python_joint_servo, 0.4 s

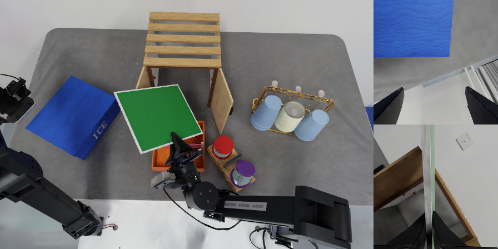R joints 77 91 36 68 54 -69, 232 38 240, 92 37 9, 13 -51 85, 5. L joints 35 108 111 -80 -5 152, 323 543 195, 11 22 -97, -89 45 0, 66. Camera 1 1 855, 40 0 -92, 2 -100 1
right.servo_j([1.352, 1.582, 0.636, 1.180, 0.951, -1.213])
right.gripper.move(0.005)
left.servo_j([0.616, 1.885, 1.941, -1.388, -0.095, 2.650])
left.gripper.move(0.066)

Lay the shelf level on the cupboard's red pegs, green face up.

right.servo_j([1.338, 1.680, 0.692, 1.115, 1.202, -1.013])
right.gripper.move(0.000)
left.gripper.move(0.065)
